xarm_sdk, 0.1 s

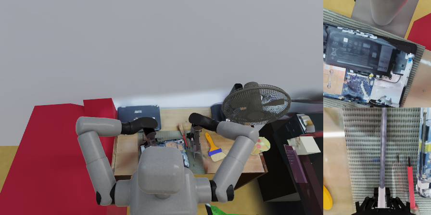R 419 -219 15, 1 0 -100, -1 100 0, 14. L 331 69 115, 0 0 -100, -36 93 0, 22. Camera -131 5 1293, 54 -1 -84, -2 -100 -1
right.set_servo_cartesian([419.4, -218.5, 15.3, 179.9, 0.5, -179.5])
right.set_gripper_position(165)
left.set_servo_cartesian([330.9, 69.1, 114.9, -179.9, -0.2, -158.8])
left.set_gripper_position(268)

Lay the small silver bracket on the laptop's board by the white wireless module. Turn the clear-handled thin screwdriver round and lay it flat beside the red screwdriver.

right.set_servo_cartesian([418.6, -218.3, 9.7, 179.8, 0.4, -179.4])
right.set_gripper_position(0)
left.set_servo_cartesian([331.1, 68.9, 115.0, -179.9, -0.1, -158.8])
left.set_gripper_position(252)
